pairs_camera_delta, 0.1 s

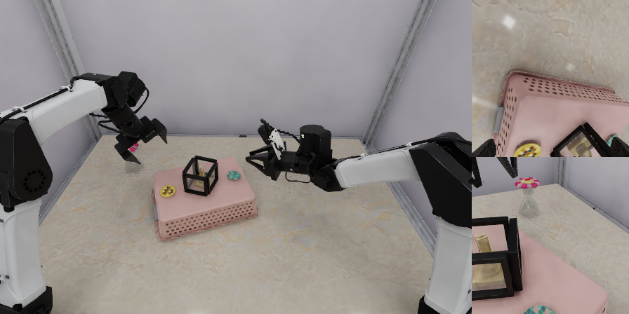R 45 0 747, -88 -12 46, 44 -58 69, 25. L -251 -19 772, 23 57 79, 73 -64 24, 94. Camera 650, 2 -77 -64

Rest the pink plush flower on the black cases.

R: position x=+0 y=+0 z=+0 grip=+1 | L: position x=-38 y=-25 z=+14 rotation rx=+12.0 ry=-1.7 rz=+13.4 grip=+1
